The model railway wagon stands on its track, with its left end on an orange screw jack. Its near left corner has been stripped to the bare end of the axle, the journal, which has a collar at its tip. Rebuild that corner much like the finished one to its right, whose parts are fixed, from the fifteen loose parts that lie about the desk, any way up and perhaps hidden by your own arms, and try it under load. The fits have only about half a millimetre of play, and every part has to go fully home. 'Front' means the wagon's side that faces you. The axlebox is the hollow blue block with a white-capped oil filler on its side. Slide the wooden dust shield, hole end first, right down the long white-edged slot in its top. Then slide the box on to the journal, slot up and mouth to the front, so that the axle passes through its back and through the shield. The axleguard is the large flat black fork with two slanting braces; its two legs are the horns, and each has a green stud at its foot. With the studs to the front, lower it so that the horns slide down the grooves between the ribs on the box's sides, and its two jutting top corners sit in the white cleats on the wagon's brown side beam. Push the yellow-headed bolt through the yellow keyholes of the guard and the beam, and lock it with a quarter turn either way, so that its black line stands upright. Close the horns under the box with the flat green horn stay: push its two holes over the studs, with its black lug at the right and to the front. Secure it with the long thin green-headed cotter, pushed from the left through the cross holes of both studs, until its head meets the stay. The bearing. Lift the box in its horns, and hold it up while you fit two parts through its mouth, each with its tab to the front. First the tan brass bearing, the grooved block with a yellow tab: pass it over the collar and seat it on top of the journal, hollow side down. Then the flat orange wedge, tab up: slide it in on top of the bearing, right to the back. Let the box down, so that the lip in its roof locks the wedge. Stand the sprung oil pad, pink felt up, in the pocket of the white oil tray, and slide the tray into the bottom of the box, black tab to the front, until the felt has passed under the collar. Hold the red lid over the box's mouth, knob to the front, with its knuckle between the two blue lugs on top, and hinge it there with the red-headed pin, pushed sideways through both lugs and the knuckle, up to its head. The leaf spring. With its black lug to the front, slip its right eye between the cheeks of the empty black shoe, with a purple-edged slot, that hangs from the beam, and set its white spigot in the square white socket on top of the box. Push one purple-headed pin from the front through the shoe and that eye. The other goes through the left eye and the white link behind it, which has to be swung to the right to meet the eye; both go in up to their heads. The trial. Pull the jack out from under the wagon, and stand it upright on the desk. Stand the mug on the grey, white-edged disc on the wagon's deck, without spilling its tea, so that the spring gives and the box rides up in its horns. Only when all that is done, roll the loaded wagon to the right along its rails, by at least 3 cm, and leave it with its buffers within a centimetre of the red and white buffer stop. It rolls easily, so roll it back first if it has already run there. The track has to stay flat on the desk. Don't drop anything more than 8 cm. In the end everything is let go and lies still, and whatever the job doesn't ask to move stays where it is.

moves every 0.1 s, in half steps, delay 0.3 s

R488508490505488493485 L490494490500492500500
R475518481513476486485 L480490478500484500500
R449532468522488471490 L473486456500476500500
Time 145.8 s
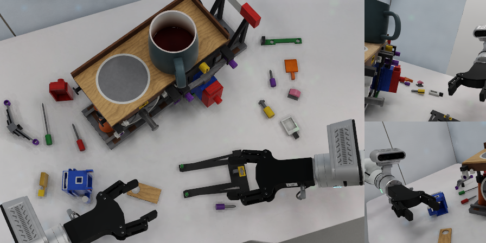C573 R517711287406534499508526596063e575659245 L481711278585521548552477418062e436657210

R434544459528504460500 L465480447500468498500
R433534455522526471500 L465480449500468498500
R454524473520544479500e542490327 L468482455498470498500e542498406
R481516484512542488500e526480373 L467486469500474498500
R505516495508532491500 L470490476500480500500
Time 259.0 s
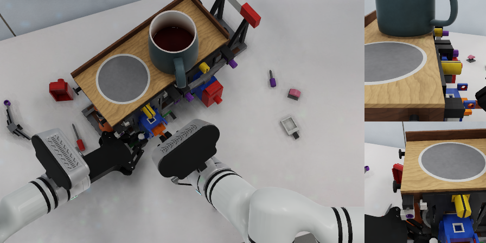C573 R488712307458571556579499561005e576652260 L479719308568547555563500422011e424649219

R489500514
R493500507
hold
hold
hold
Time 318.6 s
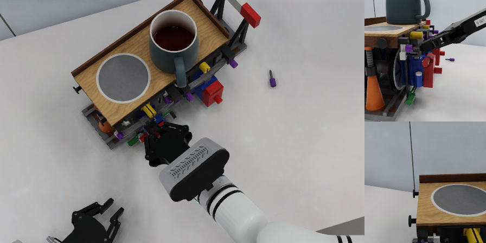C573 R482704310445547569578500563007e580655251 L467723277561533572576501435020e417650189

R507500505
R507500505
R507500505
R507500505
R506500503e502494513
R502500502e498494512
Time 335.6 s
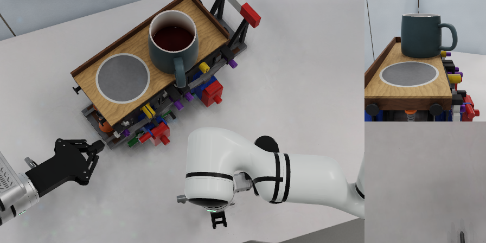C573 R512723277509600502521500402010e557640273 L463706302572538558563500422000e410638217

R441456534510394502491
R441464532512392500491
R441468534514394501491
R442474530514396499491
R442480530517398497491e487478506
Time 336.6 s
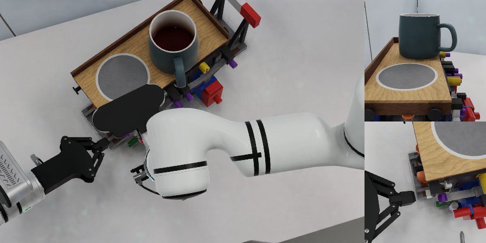C573 R484705292486597520585502552010e547620283 L465706303572538558562500422000e411638218

R492500501
R497500495
hold
hold
R498498502496498497491 L509500508
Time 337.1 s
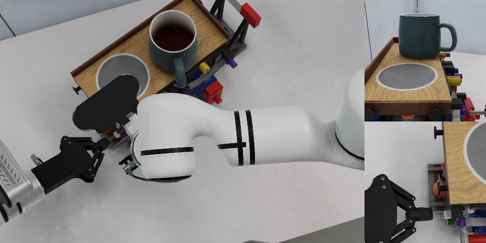C573 R479705297484596521578500562010e545618283 L465706303572538558562500422000e411638218

R497496506494498497491 L517500515
R494496509 L520498514
R495498507498500498491 L515498509
R493500507 L511498506
R493500507 L511498506
R495500503 L507498505
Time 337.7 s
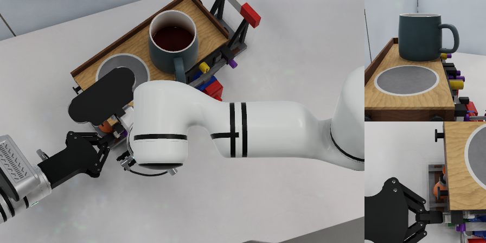C573 R478704298485597518578500563010e543617282 L467706305572538558563500422000e412639219

L504500503
hold
hold
L502496498
L502496498
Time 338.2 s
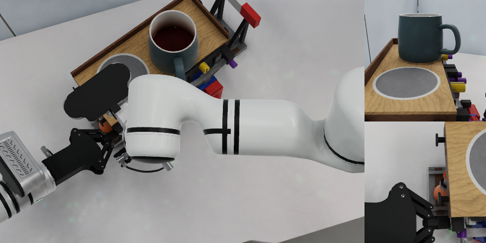C573 R477704299486597518578500563010e541617282 L468707306572538558563500422000e413639220

hold
hold
hold
hold
hold
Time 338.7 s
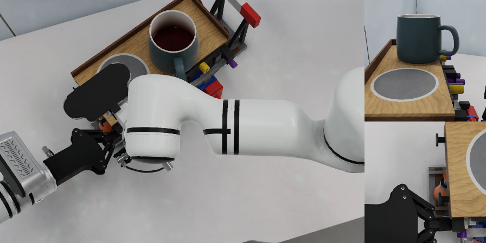C573 R477704299486597518578500563010e541616282 L469706306572538558562500422000e413639220

R497500506
R492500509
R492500509
R492500509
R490500510
R490500512
R495500505
hold
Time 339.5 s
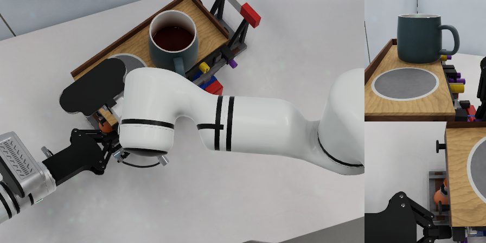C573 R475704302485597518578500563010e539616281 L469706306572538558562500422000e413639220

hold
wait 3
R500500502500500500514 L489500492
R500500502500500500506 L477500481
L454502475498498502500
L440502473495494503500
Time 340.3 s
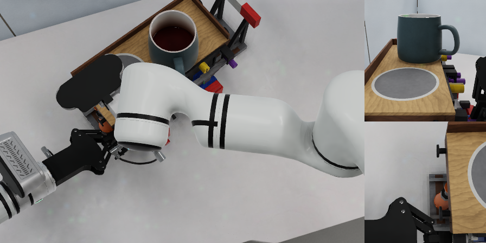C573 R474704302486597518578500563010e538616280 L469706306572538558562500422000e413639220

R505484497 L442502507490484510500
R507468493 L447504543487476516500
R530460493509500508500 L460498550491478515500
R554462496516500513500 L471500537492484511500
R593492515529500522500 L485500517495492505500
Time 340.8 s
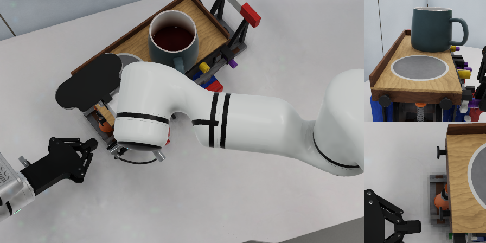C573 R474703302486597518578500563016e538615280 L459707303568542560566498425000e407635215

R611516529539502530500 L492498509
R620534532541502532500
R610536541544504537500
R601542547542504536500
R597548548540502534500e659586344
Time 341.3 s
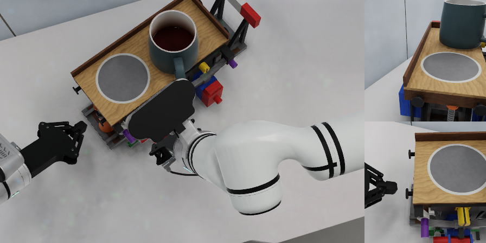C573 R491699304467585540577500564016e568621284 L454706311558550565575500434000e404630216

R589552545534502527500e611576338
R575554532527504519500
R547542519520502514500
R529536507513498508500
R512520500506498503500
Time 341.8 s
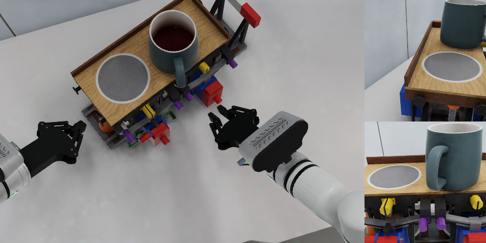C573 R511707317447554565578501563016e604639258 L453706311557550565575500434000e404630217

R503512494
hold
hold
hold
hold
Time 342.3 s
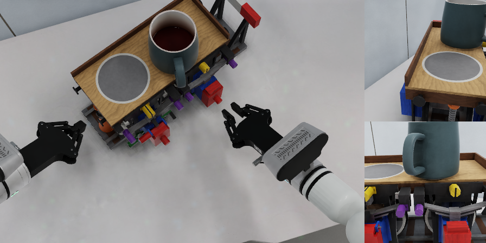C573 R518712320443542571578500563016e605648240 L453706311557550565575500434000e404630217

R494506509 L512510512500500500529
R487512518 L524520525500500500529
R485510517 L534520525500502500522
R485508514 L533516520500504500505
R487508514 L523512517
R487506514 L520510514
R488506512 L520510512
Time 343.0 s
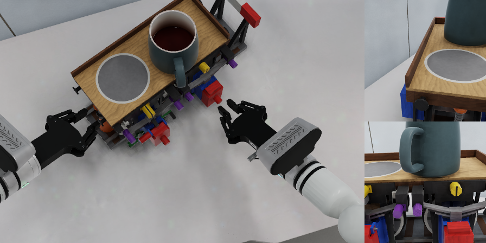C573 R516715323444542571578500562016e602649242 L456710315557551565575500434028e408633221

R490506512 L520510512
R492504509 L515504505
R495500503 L510498502
L504498501
hold
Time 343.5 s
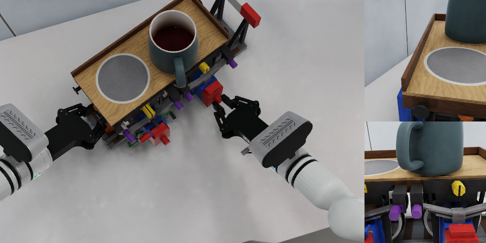C573 R513717326443542571578500562016e599650244 L460713319557551564575500434028e413636225

hold
L504498499
hold
hold
hold
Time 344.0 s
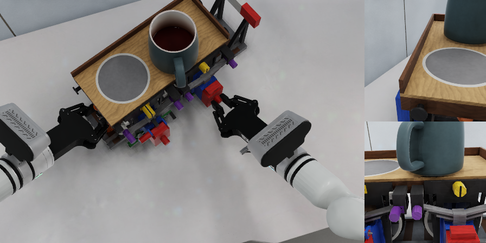C573 R513717326443542571578500562016e598651245 L460713319557551564575500434028e414636225

hold
L500500500500500500480
L500500500500500498480
L500500500500500498488
L500500500500498500491
L500500500500498500491
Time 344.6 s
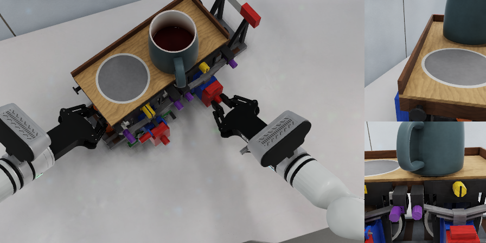C573 R513717326443542571578500562016e598651245 L461713319558551564574500433020e414636225

L500500500500500500491
L493500495
L487500492
L484500489
L482500488
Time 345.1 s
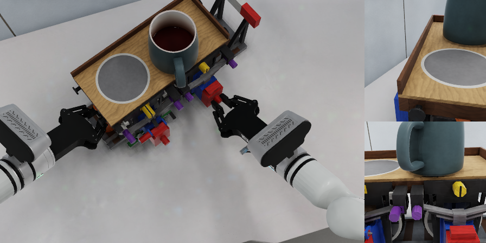C573 R513717326443542571578500562016e598651245 L461713319558550565575500434019e414636225

L476498485
R504500503 L470496484
R504500503 L460494476
L451492470
L460506474
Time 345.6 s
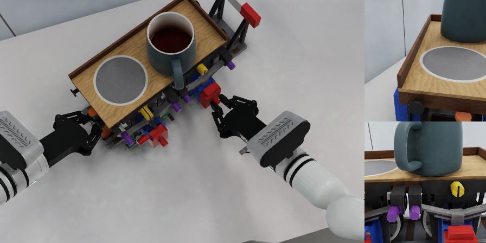C573 R513717326443542570578500563016e598651245 L458713315558550564574499433019e412636223

L470520484
L489522494
L502516498
L506506501
L504500503
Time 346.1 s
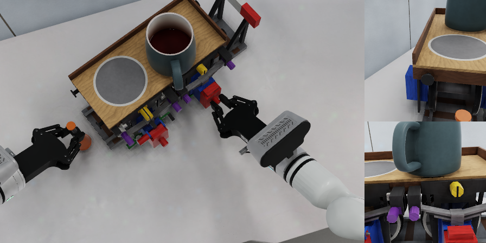C573 R513717326443542570578500563016e598651245 L449715310557551564575500433019e409636219

hold
hold
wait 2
L500500502500500500514
L500500502500500500514
L500500500500500500511
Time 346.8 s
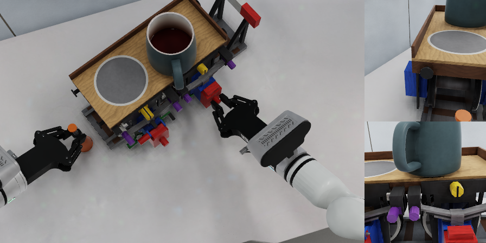C573 R513717326443542571578500563016e598650245 L449716310558550564575500433019e411637219

hold
hold
hold
hold
L488492488
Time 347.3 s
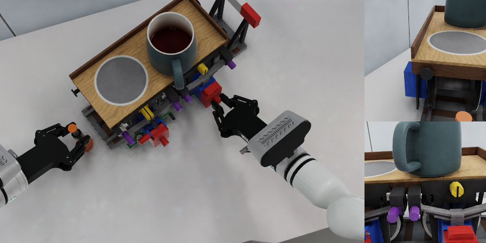C573 R513717326443542571578500563016e598650245 L449716310558550564575500433031e410636219

L478482476
L461456466495498503500
L454434461491496504500
L479408480486492512500
L510396500478490518500
L546384527480492519500
L555390545482492519500
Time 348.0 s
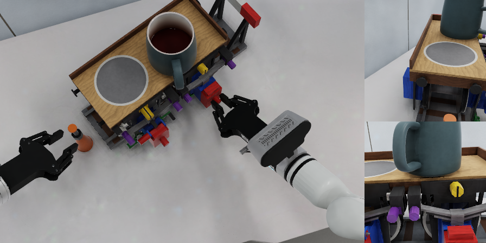C573 R513717326443542571578500562016e598650245 L446705303556554562576496435031e401624214

L574394552487494518500
L588392563489496514500
L560434538495504513500e552434546
L568444537488500518500e569442554
L594434550486498520500e597438567
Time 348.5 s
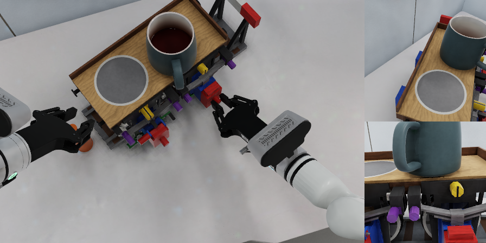C573 R513717326443542571578500563016e598650245 L457685307544572554583491445031e402589227

L616428568486496522500e620450579
L625430572488498520500e626474576
L607462548490502512500
L582492529486498508500
L565496522491500506500
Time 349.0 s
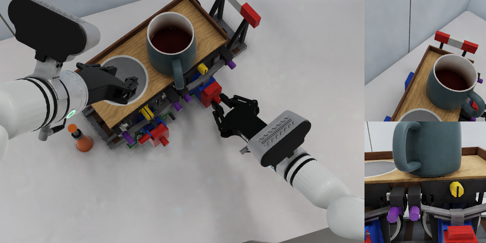C573 R513717326443542571578500563016e598650245 L479667321534582547587493451031e421576242

L554498516495502503500e546534525
L526506505e516528513
L498512498
L494508497
hold
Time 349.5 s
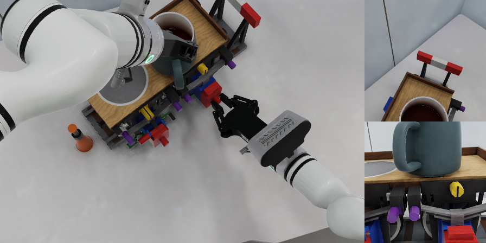C573 R513717326443542571578500563016e598650245 L496662329529586542587494452031e440579252

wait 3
L508518512498500500495
L516534523498500500495
L526554523
L532562522496500497500
L526554515e528562511
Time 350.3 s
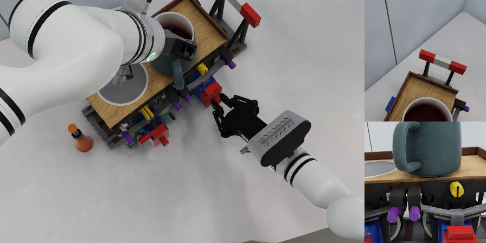C573 R513717326443542571578500563016e598650245 L496664330528586542587495452030e442581253

L516542503e515546507
L502536500
L504524503
L508520503
L505520505
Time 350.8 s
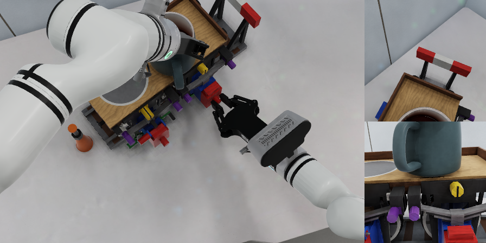C573 R513717326443542571578500563016e598650245 L501676336529587540588493452027e450595257

L506512503
L504504501
L504498501
L504498501
hold
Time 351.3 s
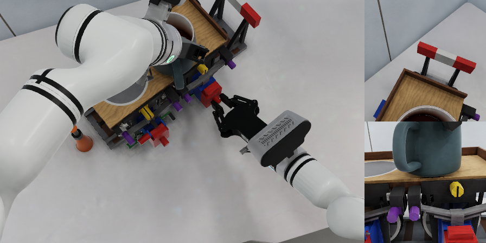C573 R513717326443542571578500562016e598650245 L501681336529587540588493452027e452598257

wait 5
L500500500500500498473
L500500500500500498473
L496500501500500500485
L497498504500500500493
L498498502500500500493
L502498500502500500493
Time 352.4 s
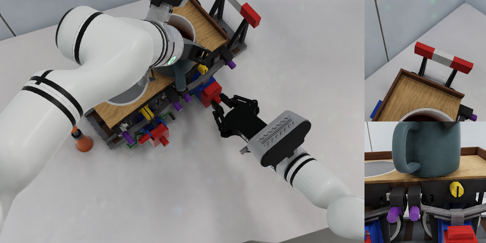C573 R513717326443542571578500562016e598650245 L502681336530587540587492452008e452598257

L498482500
L492466501
L469460490
L449462478
L427476476
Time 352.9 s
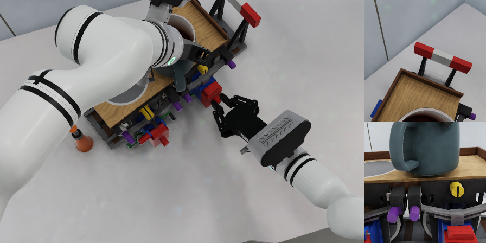C573 R513717326443542571578500562016e598650245 L502679336530587540587492452008e450597256

L420486479
L424498474
L426502472e426502470
L444516484e447516480
L461534489
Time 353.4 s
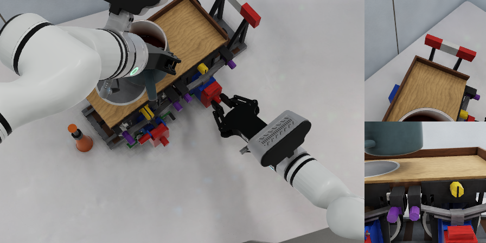C573 R513717326443542571578500562016e598650245 L489674328530587540587492451008e435590253

L485532493
L498522500
L502516502
L502516500
L500510500
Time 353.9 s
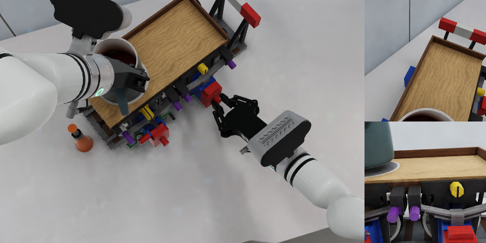C573 R513717326443542571578500562016e598650245 L479680325529587541587493452008e425592249

L500504500
hold
hold
L500502500500500500515
L500502500500500500515
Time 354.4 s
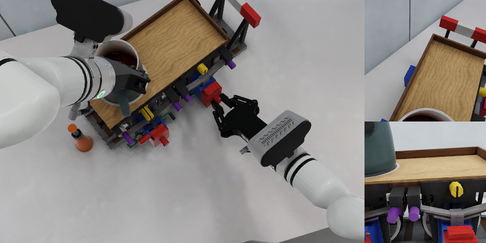C573 R513717326443542571578500562016e598650245 L479682325529586541587493452008e425593249

L500502498498500500512
L501504496
L500502498
hold
hold
L499486496
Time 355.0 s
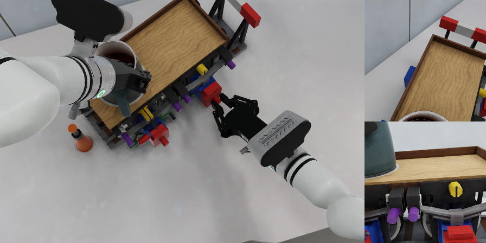C573 R513717326443542571578500563016e598650245 L479682325530586541587493452022e425594249

L495468493
L491446492
L488434490
L487440492
L487454495
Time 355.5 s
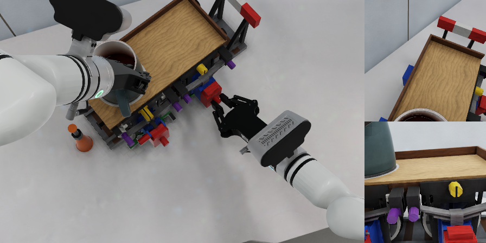C573 R513717326443542571578500563016e598650245 L479678324530587540587492452022e424591249

L492476499
L498490502
hold
hold
hold
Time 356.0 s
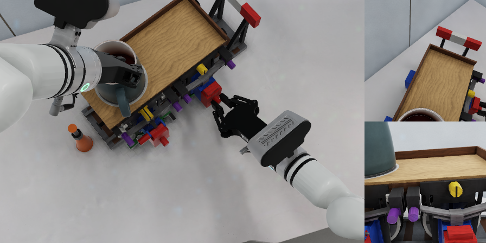C573 R513717326443542571578500563016e598650245 L477668322530587540587492452022e422585246

R505500505
R513500508
R518500513
R519500516
R518500513
R516500513
R516500513
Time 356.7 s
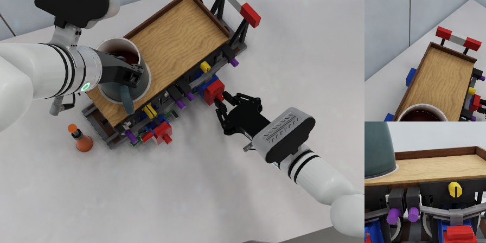C573 R515716328443542571578501562016e599649246 L477668322530587540587492452022e422585246

R518500513502502498500
R520500514e504496503
R518500513
R517500515
R517500515
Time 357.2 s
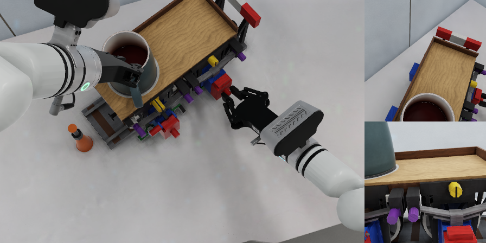C573 R518716330443542571578501562016e601648248 L477668322530587540587492452022e422585246

R519500516
R520500514
R514500511
R507500505
hold
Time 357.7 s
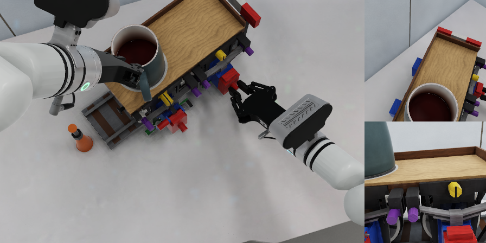C573 R522716333443542571579501562016e602646250 L477668322530587540587492452022e422585246

hold
hold
R500500500500500498512
R500500500500500498512
R498500498500502502508
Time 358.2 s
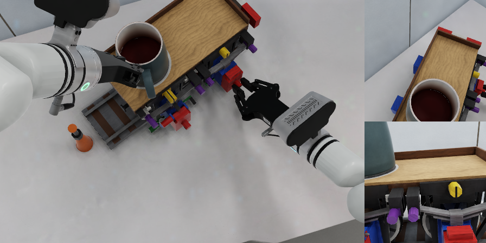C573 R523716334444542571579500562016e602645251 L477668322530587540587492452022e422585246

R497502495
hold
hold
hold
R508494487
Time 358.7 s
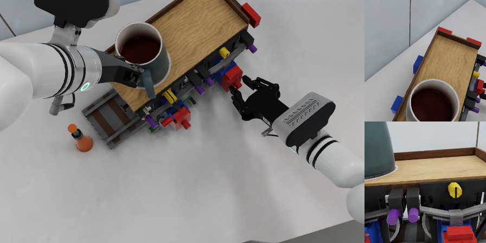C573 R523716334444542572579500561027e602645251 L477668322530587540587492452022e422585246

R517486477
R531480463
R541476455
R538480460
R532484471
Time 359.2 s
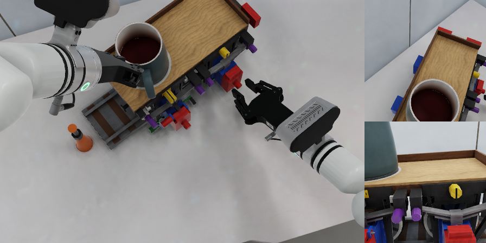C573 R525714331444541572579499562027e605645248 L477668322530587540587492452022e422585246

R517490487
R509498496
hold
hold
hold
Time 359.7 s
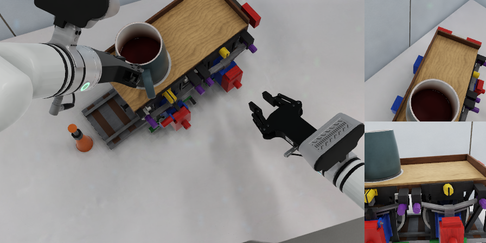C573 R532710324445542572579500561027e612641241 L477668322530587540587492452022e422585246

hold
hold
hold
hold
hold
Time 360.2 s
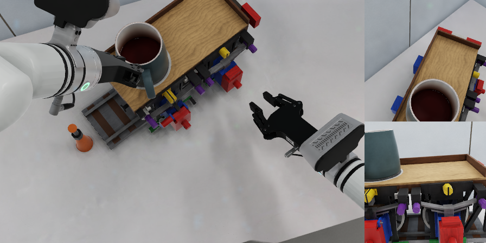C573 R532710324445542572579500561027e612641241 L477668322530587540587492452022e422585246

hold
hold
hold
hold
hold
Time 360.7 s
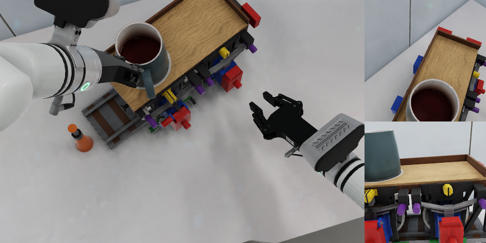C573 R532710324445542572579500561027e612641241 L477668322530587540587492452022e422585246

hold
hold
hold
hold
hold
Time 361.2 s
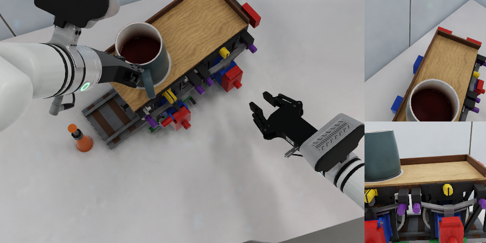C573 R532710324445542572579500561027e612641241 L477668322530587540587492452022e422585246

done
